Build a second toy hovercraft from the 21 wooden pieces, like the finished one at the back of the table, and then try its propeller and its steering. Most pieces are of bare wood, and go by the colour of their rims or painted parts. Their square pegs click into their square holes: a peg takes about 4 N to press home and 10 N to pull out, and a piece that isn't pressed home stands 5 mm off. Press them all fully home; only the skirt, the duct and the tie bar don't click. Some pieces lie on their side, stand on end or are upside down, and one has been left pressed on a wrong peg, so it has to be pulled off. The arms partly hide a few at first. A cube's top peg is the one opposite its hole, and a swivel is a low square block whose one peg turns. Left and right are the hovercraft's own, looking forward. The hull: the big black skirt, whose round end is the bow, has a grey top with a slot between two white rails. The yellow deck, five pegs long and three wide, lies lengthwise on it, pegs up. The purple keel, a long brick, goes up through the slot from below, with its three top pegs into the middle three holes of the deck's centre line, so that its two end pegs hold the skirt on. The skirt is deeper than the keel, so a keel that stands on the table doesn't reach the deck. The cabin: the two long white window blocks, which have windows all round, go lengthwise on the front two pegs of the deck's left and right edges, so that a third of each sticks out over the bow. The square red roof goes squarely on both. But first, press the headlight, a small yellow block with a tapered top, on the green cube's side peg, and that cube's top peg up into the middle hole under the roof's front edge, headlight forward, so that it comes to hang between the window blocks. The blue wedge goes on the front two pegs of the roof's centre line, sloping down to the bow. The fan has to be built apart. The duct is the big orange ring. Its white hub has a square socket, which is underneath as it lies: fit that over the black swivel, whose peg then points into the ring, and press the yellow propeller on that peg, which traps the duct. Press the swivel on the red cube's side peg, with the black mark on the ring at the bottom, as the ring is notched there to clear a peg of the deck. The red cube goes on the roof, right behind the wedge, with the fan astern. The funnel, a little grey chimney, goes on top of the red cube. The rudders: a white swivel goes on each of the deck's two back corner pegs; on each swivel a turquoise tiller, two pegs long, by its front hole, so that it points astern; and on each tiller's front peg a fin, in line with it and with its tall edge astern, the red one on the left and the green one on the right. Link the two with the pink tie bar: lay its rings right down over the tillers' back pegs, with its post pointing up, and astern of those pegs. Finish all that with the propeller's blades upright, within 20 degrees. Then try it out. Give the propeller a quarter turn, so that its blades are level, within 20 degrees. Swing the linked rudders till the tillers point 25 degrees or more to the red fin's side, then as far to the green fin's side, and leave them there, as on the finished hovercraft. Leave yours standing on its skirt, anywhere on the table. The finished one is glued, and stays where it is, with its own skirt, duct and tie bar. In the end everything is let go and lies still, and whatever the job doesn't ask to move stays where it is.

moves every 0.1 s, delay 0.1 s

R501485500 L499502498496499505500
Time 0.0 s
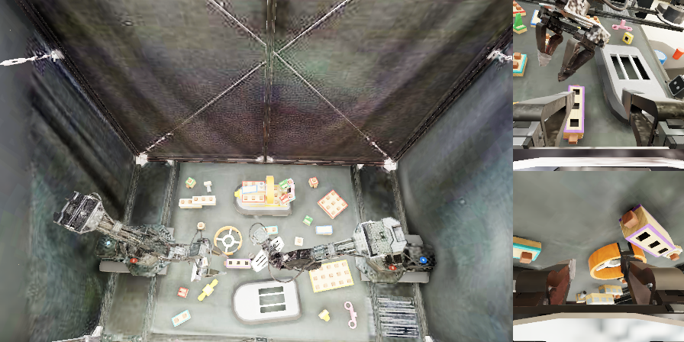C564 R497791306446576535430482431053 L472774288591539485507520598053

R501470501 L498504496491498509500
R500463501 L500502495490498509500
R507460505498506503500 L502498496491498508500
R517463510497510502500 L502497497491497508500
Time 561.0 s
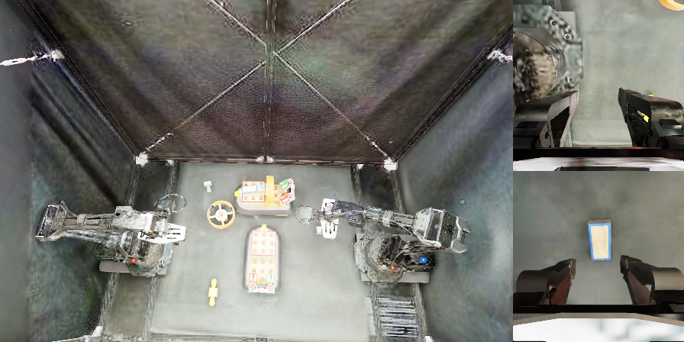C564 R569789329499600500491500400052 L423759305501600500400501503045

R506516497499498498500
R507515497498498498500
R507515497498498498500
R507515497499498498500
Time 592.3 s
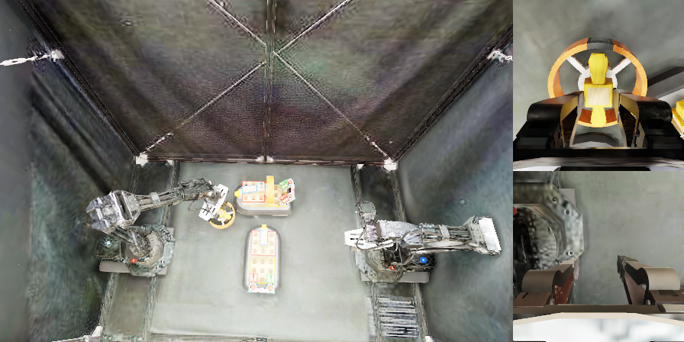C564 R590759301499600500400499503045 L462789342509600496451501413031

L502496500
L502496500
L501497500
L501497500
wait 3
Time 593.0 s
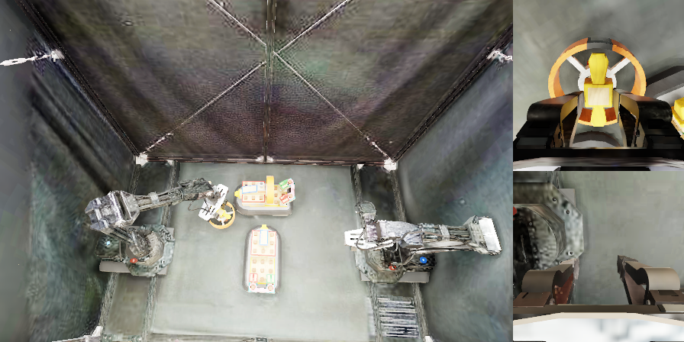C564 R590759301499600500400499503045 L463788342510599496452501412031

hold
L502500499
hold
L501500499500501499490
L502499499
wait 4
L500502499
L499503499500501501490
L498504498
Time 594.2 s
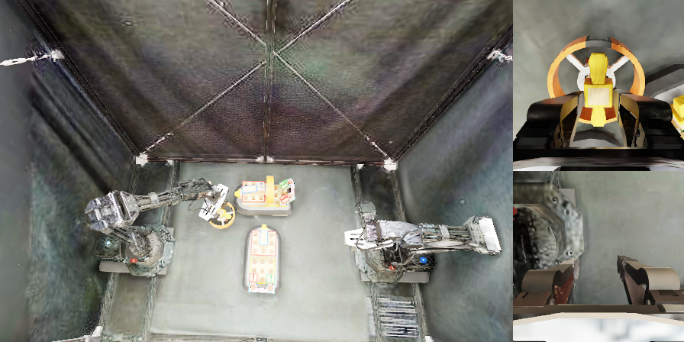C564 R590759301499600500400499503045 L463788342510599496451502413031

L497506498499500502490
L497507498499500503490
L496509497498501504490
L497508498499500503490
L498506498
L499505498
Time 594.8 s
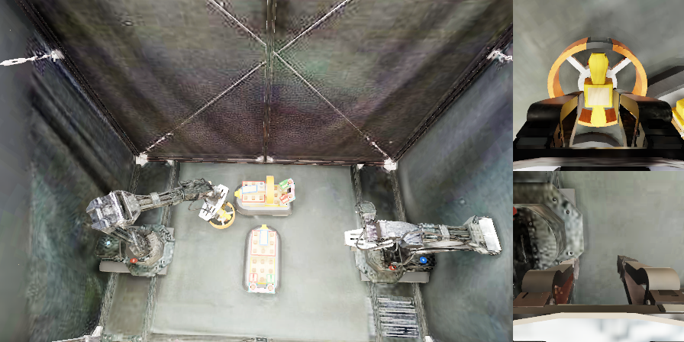C564 R590759301499600500400499503045 L463789342509600496451501413031

L498505498
L498505499
L498505499
L498504499
L499502499
hold
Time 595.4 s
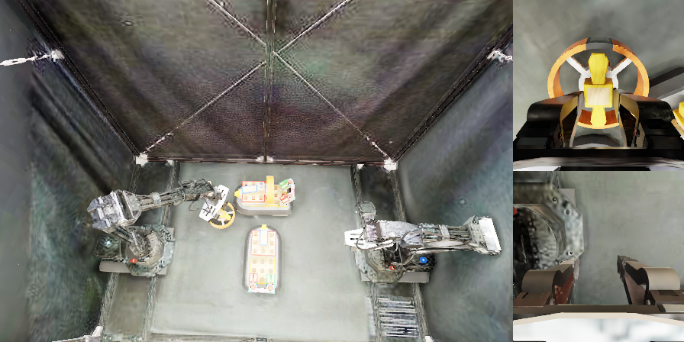C564 R590759301499600500400499503045 L462790342508600495451500413031

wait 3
L499501500
L499502500
L499502499499500501490
L499502499
L499502500
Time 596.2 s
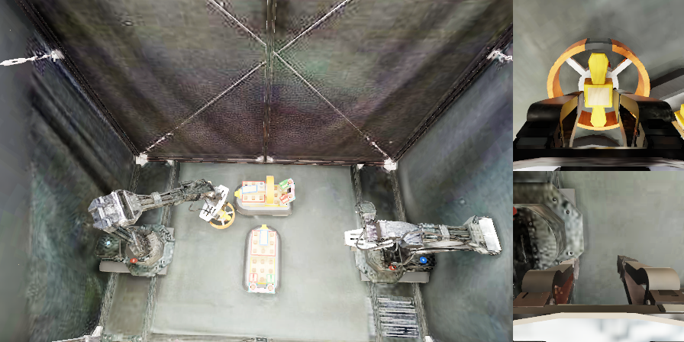C564 R590759301499600500400499503045 L462791342507600495451499413031

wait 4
L500501500
L500504500
L499506500
L498506499
L496507498
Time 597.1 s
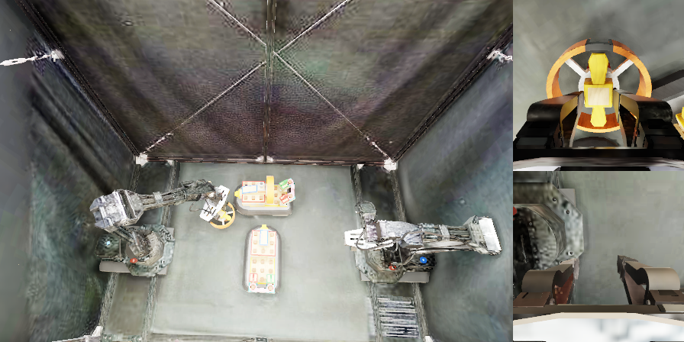C564 R590759301499600500400499503045 L462792342507600495451499413031

L496507498499500502490
L495509498
L496508498
L496507498
L498504499500500501490
L500501500500500500490
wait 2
L499503499
L499503499
L499503499
L499503500
L499503500
L499503500
L499501499500500500516
L499499499500500500516
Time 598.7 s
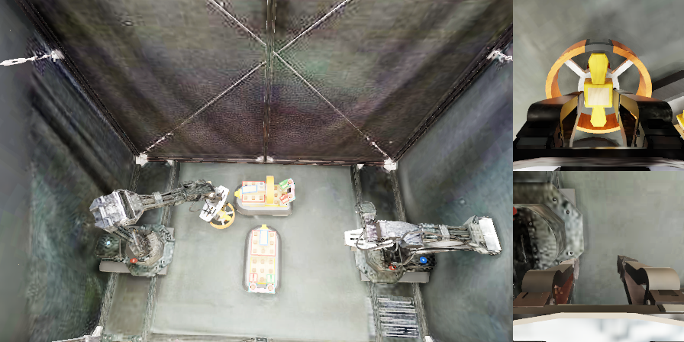C564 R590759301499600500400499503045 L462792342507600495451499413031

L499499499500500500514
hold
hold
hold
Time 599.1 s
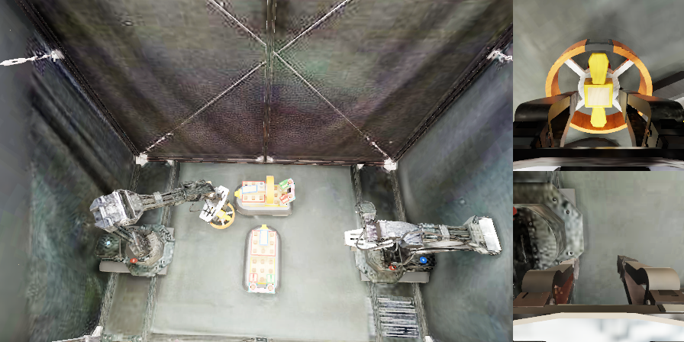C564 R590759301499600500400499503045 L462792341507600495451499413045

L500483501500500500508
L499466501500500500508
L501472503501499499505
L503486504502497498500
L503500504502497498500
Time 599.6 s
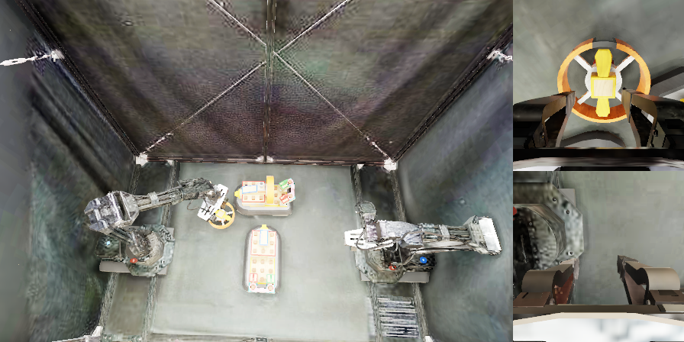C564 R590759301499600500400499503045 L461786341505600494452497413052

L504502504502497497500
L502505503501497498500
L501505502501497499500
L500503501
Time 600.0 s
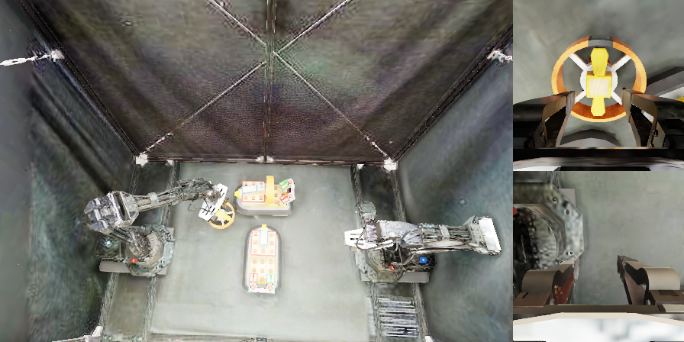C564 R590759301499600500400499503045 L462787342508600496454500411052

L499503501
hold
hold
hold
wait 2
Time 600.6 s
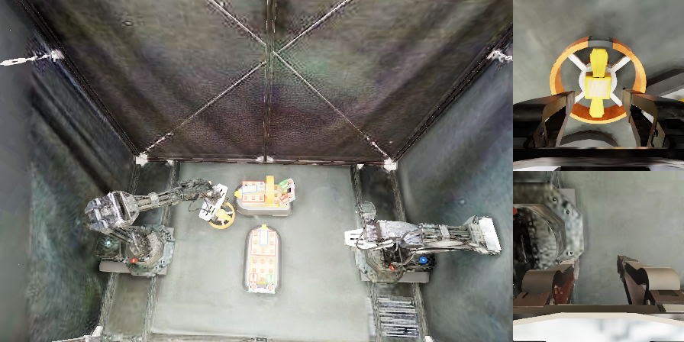C564 R590759301499600500400499503045 L462788342508600496455500411052

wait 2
L500502500500501499500
L499504499
L500506499
L500507500
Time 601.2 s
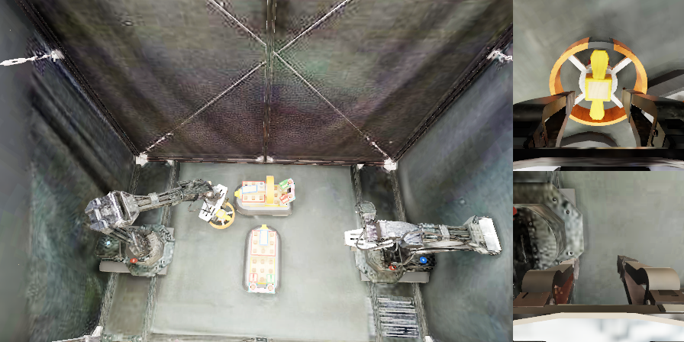C564 R590759301499600500400499503045 L462789342509600496455500411052

L500508500
L500508500
L500508499
L500508500
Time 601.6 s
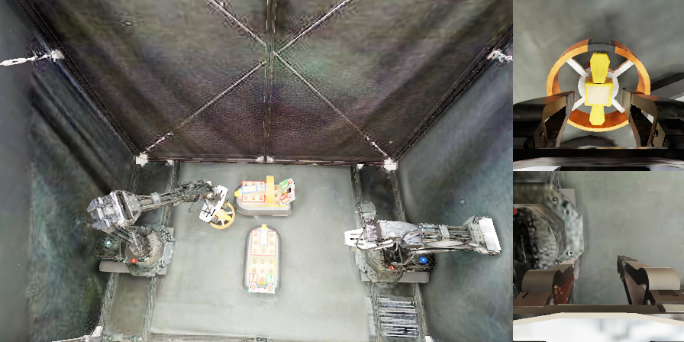C564 R590759301499600500400499503045 L462792342509600496455500411052

L501506499
L501503500
hold
hold
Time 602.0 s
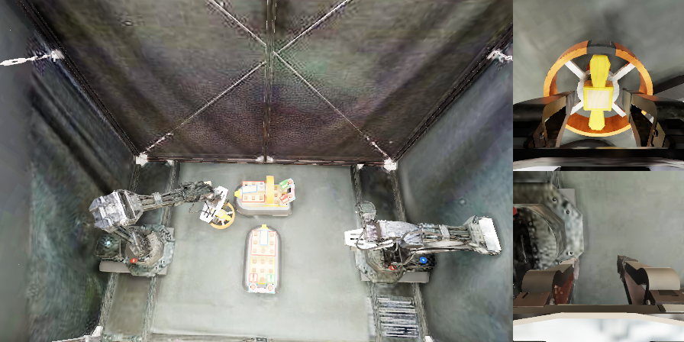C564 R590759301499600500400499503045 L462793342509600496455500411052

hold
hold
L500500499500501500460
L500499500500500500460
L500499500500500500461
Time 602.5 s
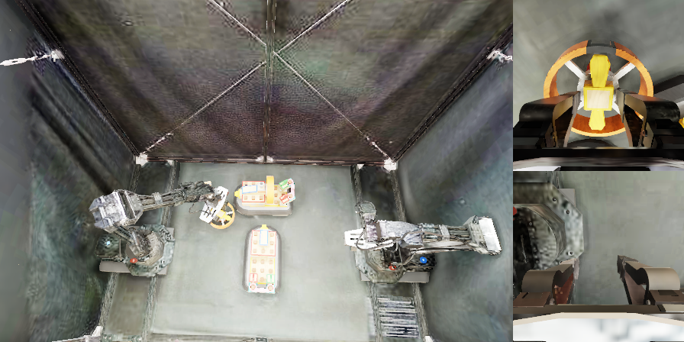C564 R590759301499600500400499503045 L462793342509600496454500411031

L500499500500501500470
L500499501500500500470
L500499500500500500470
hold
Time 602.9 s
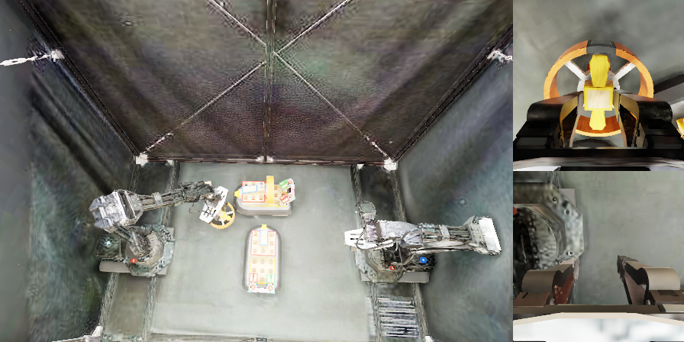C564 R590759301499600500400499503045 L462793342509600496454500411031

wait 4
R489498500499494503507 L501485500500499499490
R478495500499488506507 L502470499
R477494501499489506505 L505467500500499497490
R474492501499489507500 L511464498501495492490
R470491502499487509500 L516461496500490487490
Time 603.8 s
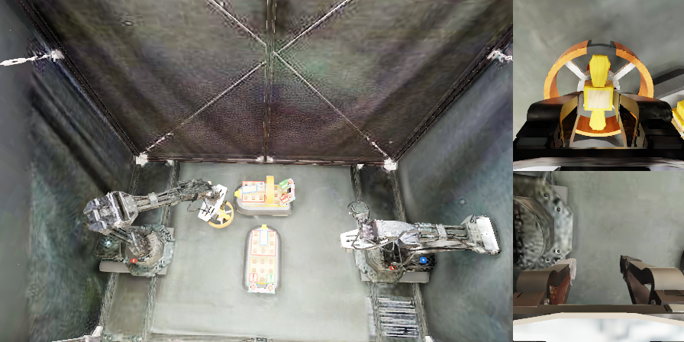C564 R584758300494600498401493489052 L462785341510599495456500410031

R475492502499489507500 L516467496501491488490
R473491503500489508500 L516466493500492487490
R469490504501487509500 L517462491499491485490
R474491503501490508500 L514468493499493487490
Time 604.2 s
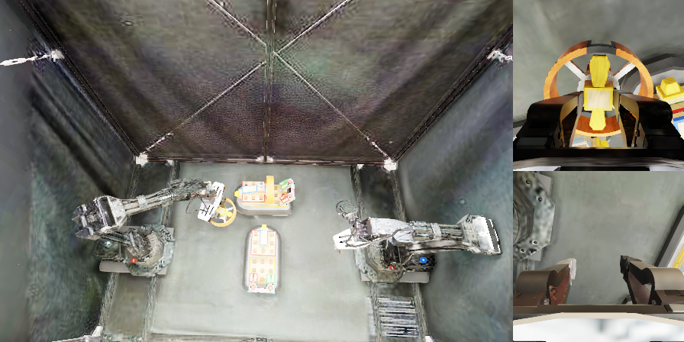C564 R575756300486599496405485472052 L466775339524597497467505406031

R473491504501489508500 L514466492499493486490
R469489505501487510500 L514462490498491485490
R474490505501490509500 L512467490498493487490
R472489506502490509500 L511466489497493487490
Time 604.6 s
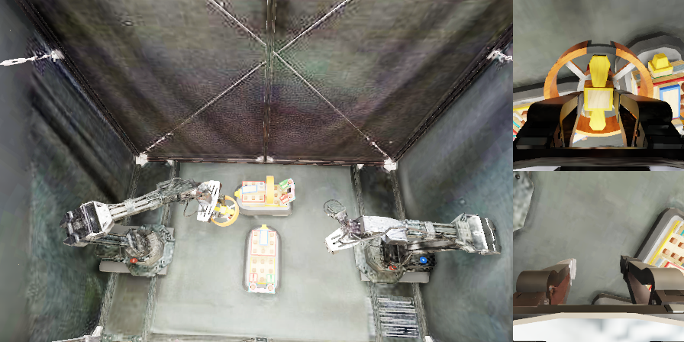C564 R566754301479597494412478458052 L469764336538593498477507403031

R469489506503488510500 L510462489497492485490
R473490506502490509500 L509466490497494487490
R473489507503490509500 L508464489497494486490
R470488508504488510500 L506462487495493486490
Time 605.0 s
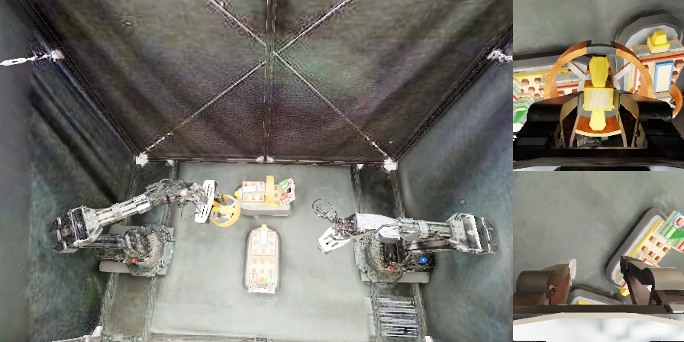C564 R557752302472596493421473445052 L471754333550587499487506401031

R473489507503490509500 L506465488496494487490
R471488509504490510500 L505464487495494486490
R468487510505489511500 L505462486494494485490
R473488509504491510500 L504466488495495487490
